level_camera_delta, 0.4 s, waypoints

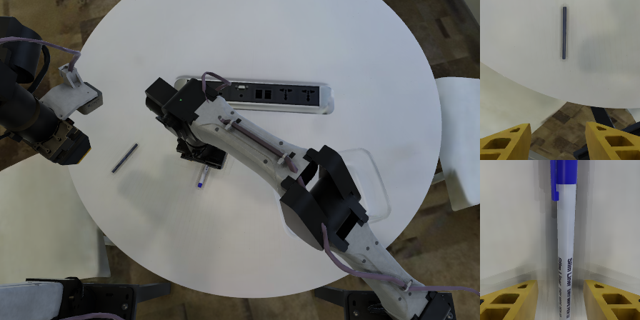R -82 711 239, 1 100 -1, 95 -1 -30, 32. L -307 549 211, 1 100 3, 82 1 -57, 39. Camera 725, -1 95 31, 100 1 0

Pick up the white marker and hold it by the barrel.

R501501499500500500499 L502495503501500498501
